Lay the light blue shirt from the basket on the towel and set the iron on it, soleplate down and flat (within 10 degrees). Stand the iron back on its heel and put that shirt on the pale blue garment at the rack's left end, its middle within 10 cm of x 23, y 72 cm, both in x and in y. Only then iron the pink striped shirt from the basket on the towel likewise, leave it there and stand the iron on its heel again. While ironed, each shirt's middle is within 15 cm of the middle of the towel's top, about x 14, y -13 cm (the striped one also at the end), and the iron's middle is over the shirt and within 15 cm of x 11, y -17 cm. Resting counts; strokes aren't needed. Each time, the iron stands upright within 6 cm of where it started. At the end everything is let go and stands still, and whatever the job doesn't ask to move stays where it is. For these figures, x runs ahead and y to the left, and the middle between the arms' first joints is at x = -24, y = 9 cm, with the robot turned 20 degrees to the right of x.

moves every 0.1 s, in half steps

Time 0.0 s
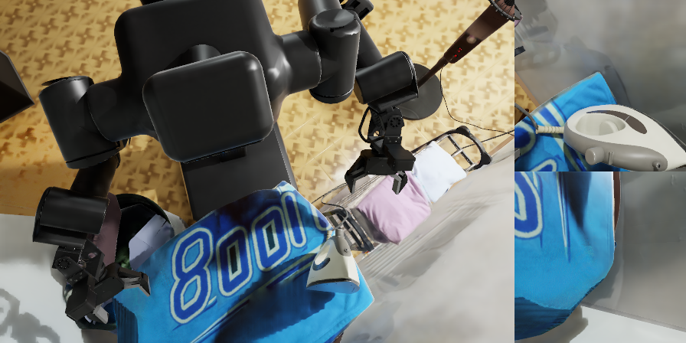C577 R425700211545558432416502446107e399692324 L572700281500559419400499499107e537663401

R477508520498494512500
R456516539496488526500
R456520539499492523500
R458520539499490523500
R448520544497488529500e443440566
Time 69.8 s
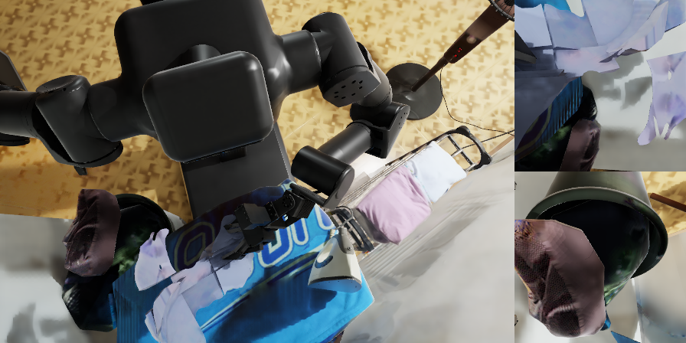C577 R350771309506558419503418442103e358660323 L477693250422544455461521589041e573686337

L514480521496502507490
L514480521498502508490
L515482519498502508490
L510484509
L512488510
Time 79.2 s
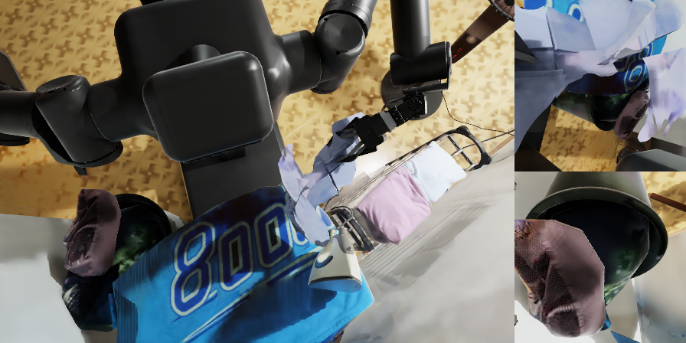C577 R350771309506558419503418442103e358660323 L548698313429561465450492586041e565627405

L528512517507496492490
L519508512506498495490
L522508511504496493490
L525508514505494491490
L529510515507494492490
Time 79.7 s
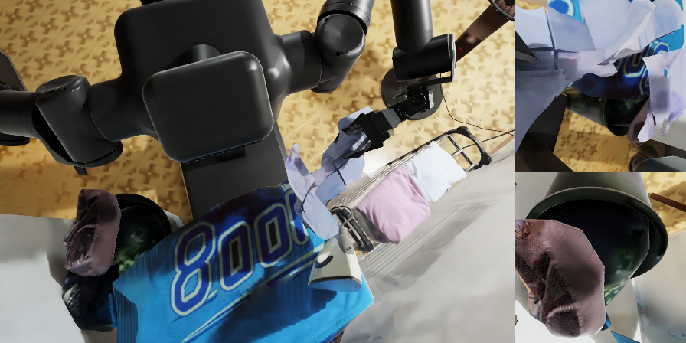C577 R350771309506558419503418442103e358660323 L554700316435568466447492585041e563625406

L529510515506494494490
L529510515506494494490
L529510515507494492490
L529510515507494492490
L523508514504496493490
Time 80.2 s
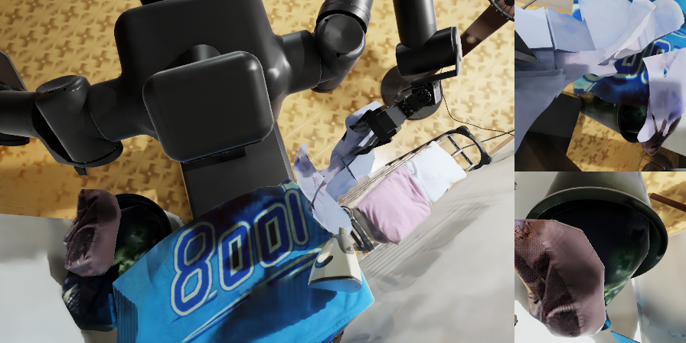C577 R350771309506558419503418442103e358660323 L560702319441573466444492582041e561623407

L524508512504494495490
L528510511504492495490
L532510512504492493490
L529510514507492492490
L529510514506492494490
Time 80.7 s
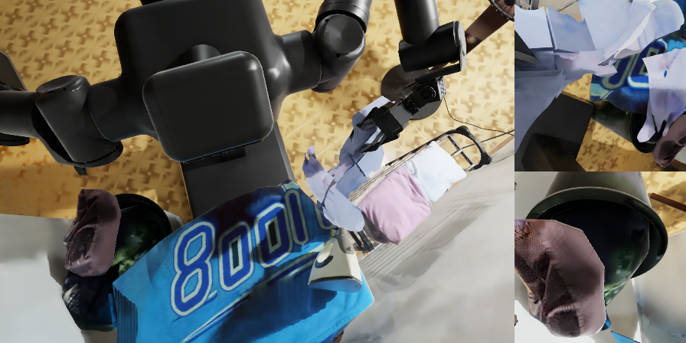C577 R350771309506558419503418442103e358660323 L567704321447578466439493579041e560623407

L530510512504492493490
L532510512504490493490
L524508510504492495490
L524508510504492495490
L529510509504490495490
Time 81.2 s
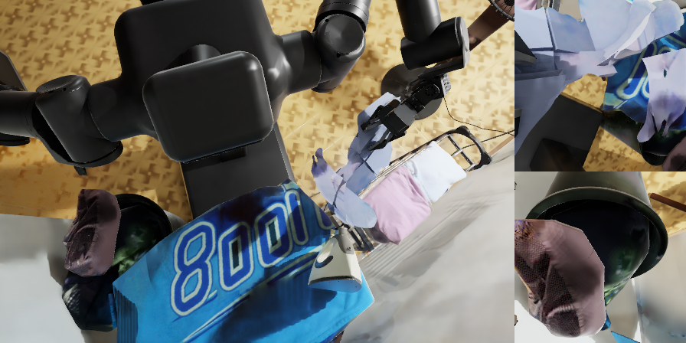C577 R350771309506558419503418442103e358660323 L573706323454581465434494575041e559622408

L532510510504490495490
L530510510504490495490
L530510510504488493490
L530510510504488493490
L531508508504490495490
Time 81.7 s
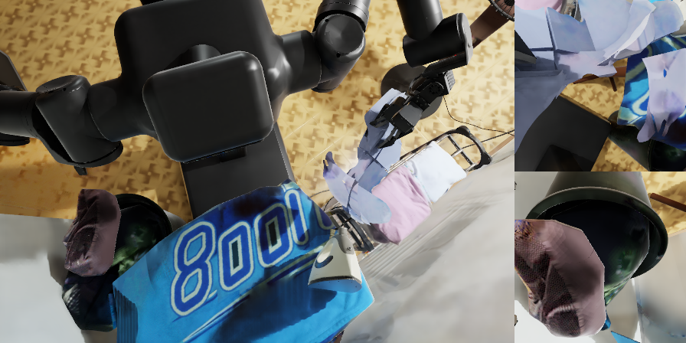C577 R350771309506558419503418442103e358660323 L580709325461585464427495568041e558622408

L521506507503494497490
L522506505501492496490
L528508505501490496490
L532510506503488497490
L532510506503486497490
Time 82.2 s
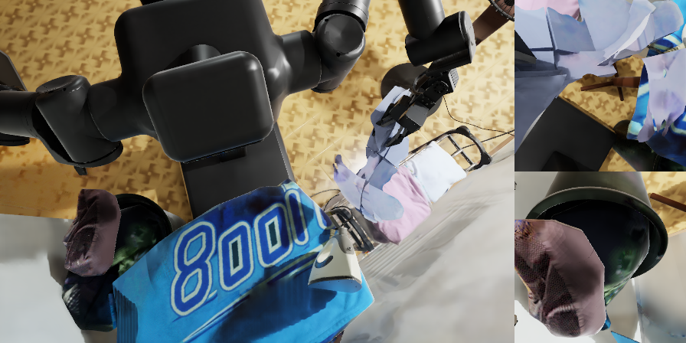C577 R350771309506558419503418442103e358660323 L586711326467587463422497562041e558623408

L530508503501488496490
L532508504501488496490
L526508504501490496490
L525508502501490496490
L529508503503488497490
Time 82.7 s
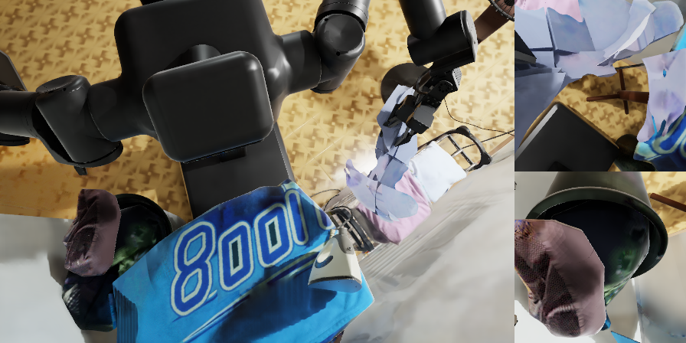C577 R350771309506558419503418442103e358660323 L592713327473588461416499555041e558625408

L530510505503488497490
L530508503501488496490
L530508503501486496490
L530510503501486496490
L522508503501492498490
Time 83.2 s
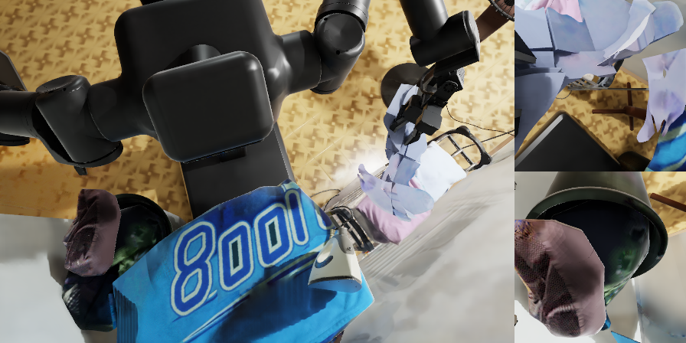C577 R350771309506558419503418442103e358660323 L600715328481590460411501546041e559626408

L522508503501492498490
L527508502503488499490
L529510503503486497490
L529510503501488496490e501518498
L528510505501488496490e501518498
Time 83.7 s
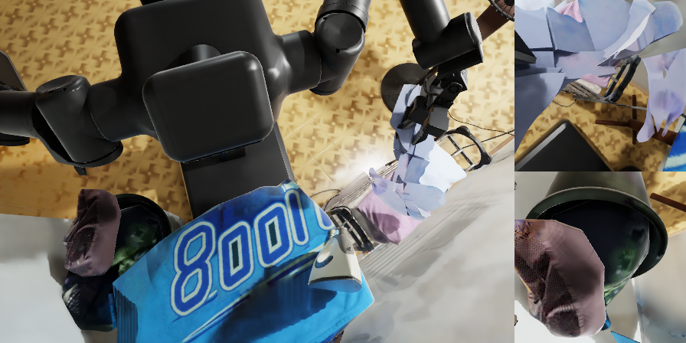C577 R350771309506558419503418442103e358660323 L606717329488591460407504537041e560629407

L530510505501488496490
L522508505501490498490
L522508503501490498490
L527510502501488498490
L529510503501488496490
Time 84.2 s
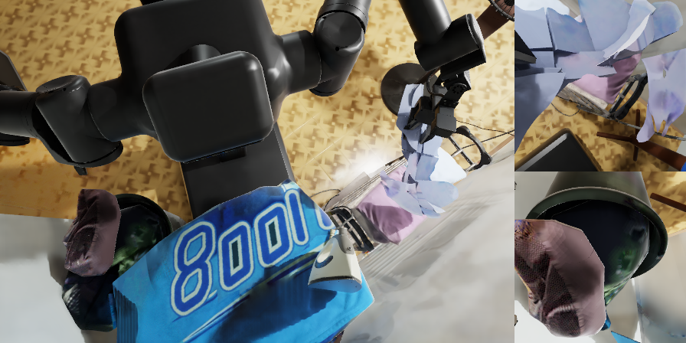C577 R350771309506558419503418442103e358660323 L613719330494592460404506528041e561631407

L529510503501488496490
L529510503501488498490
L529510503499486497490
L520508502499490497490
L520508504501492498490
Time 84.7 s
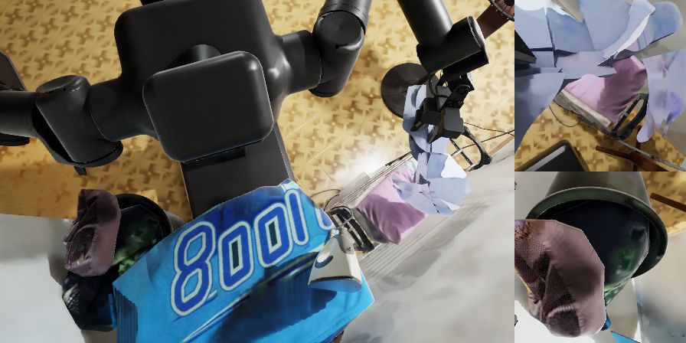C577 R350771309506558419503418442103e358660323 L619721330501592460402510519041e562634406

L526510504501488496490
L529512503499486496490
L527512502499488497490
L529510503499488497490
L529510501499488496490
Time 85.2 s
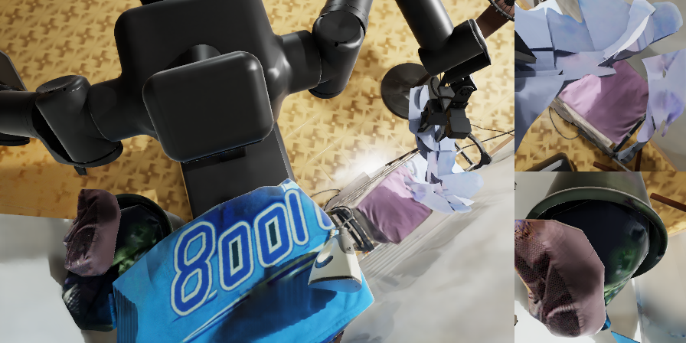C577 R350771309506558419503418442103e358660323 L626723331509591460401514509041e563637405

L518508502501492498490
L518508502501490498490
L527510502499488496490
L529510503497488495490
L527510502499488497490
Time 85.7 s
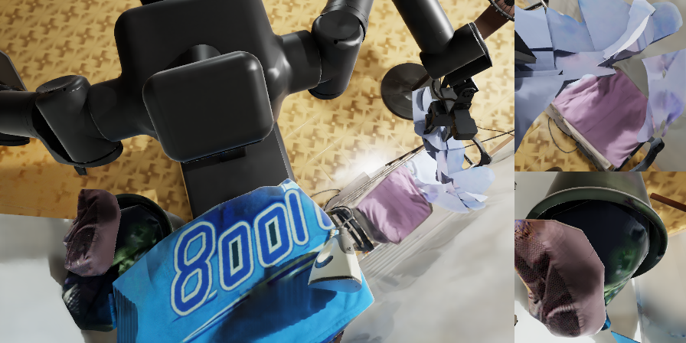C577 R350771309506558419503418442103e358660323 L632725332516591461402518500041e564640403

L529512503499486497490
L529510501497488495490
L516508501499492497490
L516508501499492497490
L525510502499488497490
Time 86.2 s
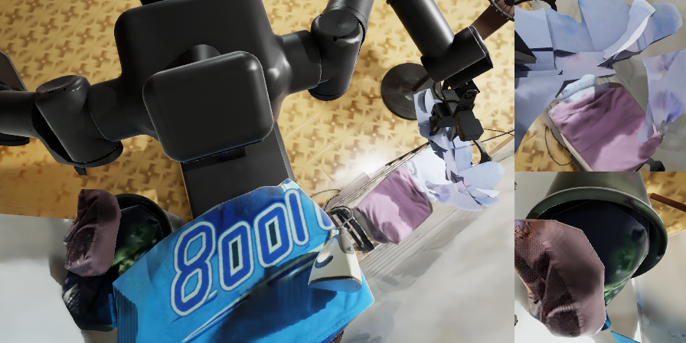C577 R350771309506558419503418442103e358660323 L638727332523589462403521491041e564644402

L529510503499486497490
L529510501497488495490
L529510501497488495490
L527510500497488495490
L527510500497488495490
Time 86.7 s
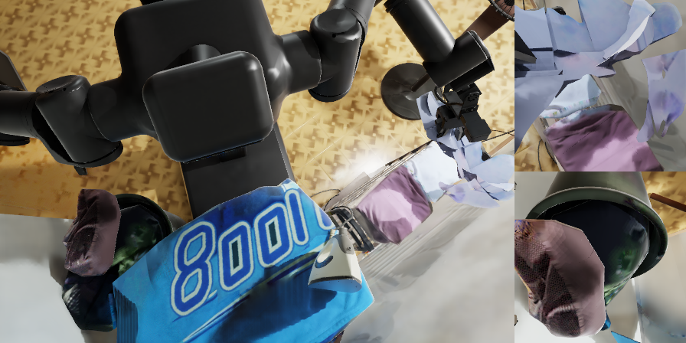C577 R350771309506558419503418442103e358660323 L646729333532587463406526480041e565648400

L527512500497488497490
L529512501497488497490
L529510501497486495490
L529510501497486495490
L527510500497488497490
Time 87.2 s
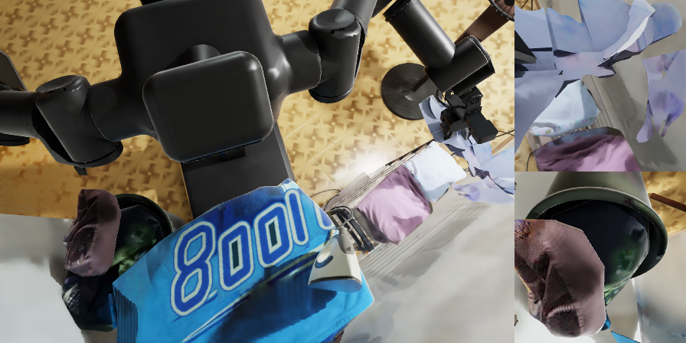C577 R350771309506558419503418442103e358660323 L653731333540585465410529469041e566653397

L525514500499488497490
L525516500497488495490
L524518497497490495490
L523518499497488497490
L525518500497488497490
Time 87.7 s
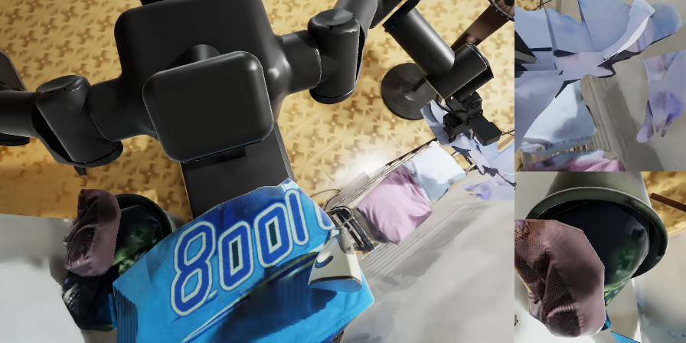C577 R350771309506558419503418442103e358660323 L659735334547582468415533459041e567658394

L526518498497488495490
L517514499499492497490
L508518496498494499490
L507526498
L504530495501496498490
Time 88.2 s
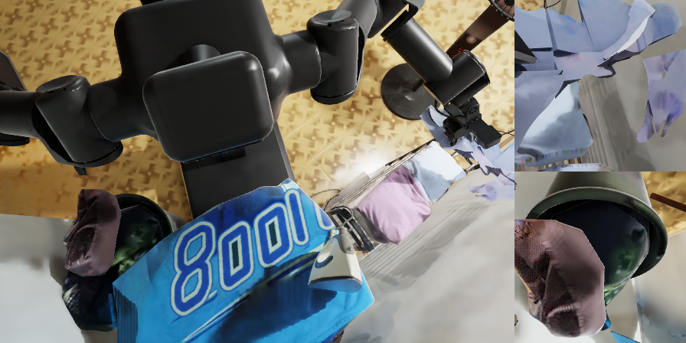C577 R350771309506558419503418442103e358660323 L663740333551581470418534454041e568663390

L505532497501494498490
L504532495
L503532499498494499490
L503532499499494497490
L503530497
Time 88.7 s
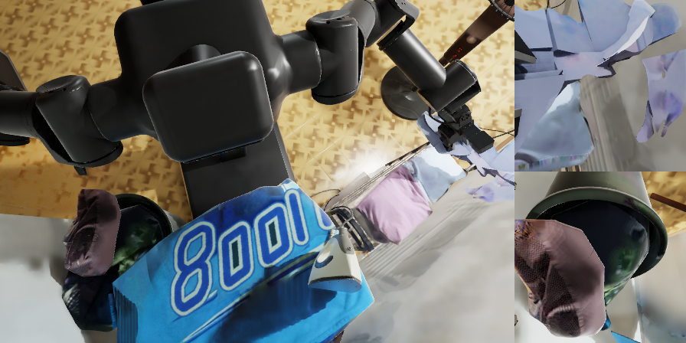C577 R350771309506558419503418442103e358660323 L664747332553579471421535451041e568667387

L499530497
L495530496
L491532495
L491532495
L493530496
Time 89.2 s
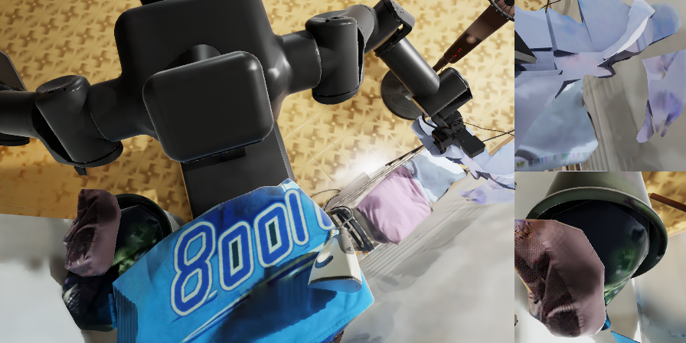C577 R350771309506558419503418442103e358660323 L663754331554579471421536450041e568670384

L493530496
L491532495
L491532495
L494520498
L492520498
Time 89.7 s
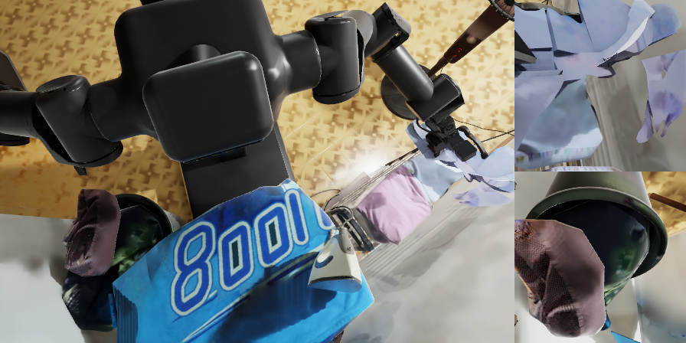C577 R350771309506558419503418442103e358660323 L661760329554579471421536450041e567673381

L491524495
L485530493
L488530492
L488528492
L490526493
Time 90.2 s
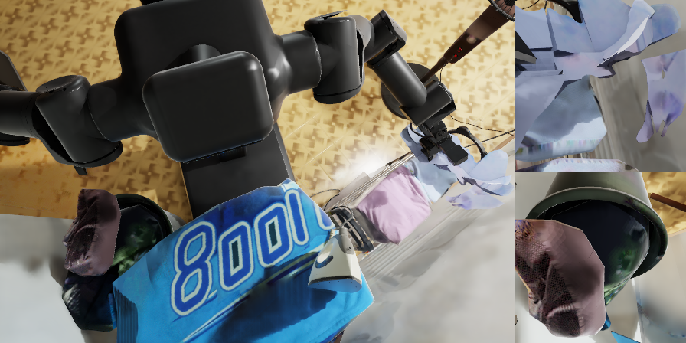C577 R350771309506558419503418442103e358660323 L658766328554579471421536450041e566675379

L489524494
L493516496
L493516496
L493516496
L489518496
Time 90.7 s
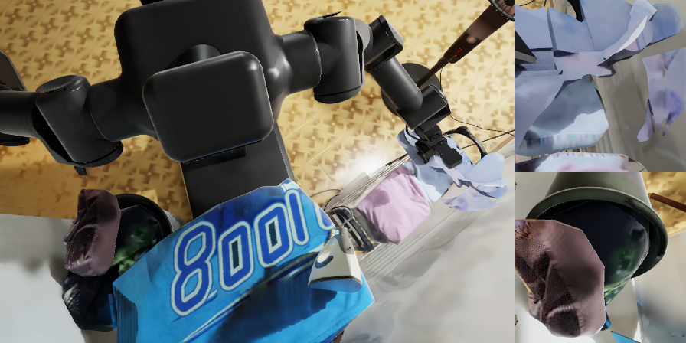C577 R350771309506558419503418442103e358660323 L657770326554579471421536450041e566677377

L490518497
L490518497
L490516497
L490516499
L490514499
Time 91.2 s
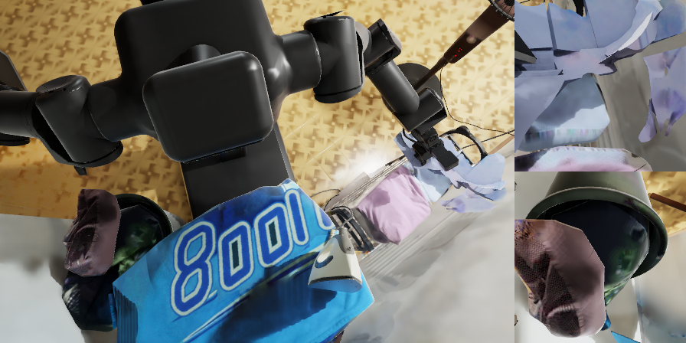C577 R350771309506558419503418442103e358660323 L656772325554579471421536450041e565679376

L490514499
L492516499
L492516499
L489516501
L489514501
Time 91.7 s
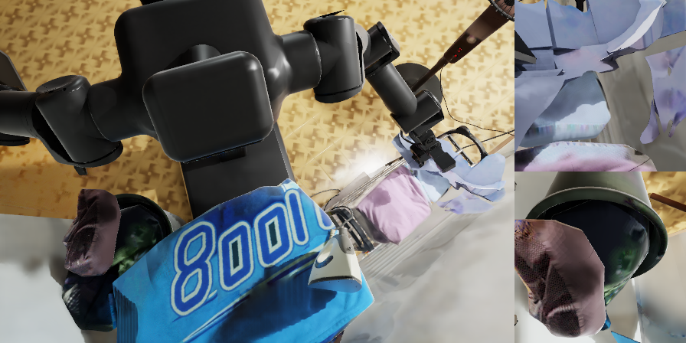C577 R350771309506558419503418442103e358660323 L655774324554579471421536450040e565680375

L489516501
L491516501
L489516501
L489514501
L491512503
